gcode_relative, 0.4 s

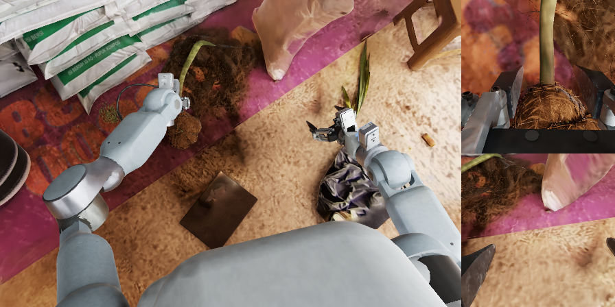R 425 -336 229, 79 21 -58, 26 -96 2, 101. L 629 93 75, 40 -9 -91, -19 -98 1, 48. Camera 110 21 1199, 25 -6 -97, -23 -97 0

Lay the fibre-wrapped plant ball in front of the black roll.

T2 G91 G1 X8.8 Y-0.5 Z-21.0 A0.4 B0.0 C0.5 S47.7
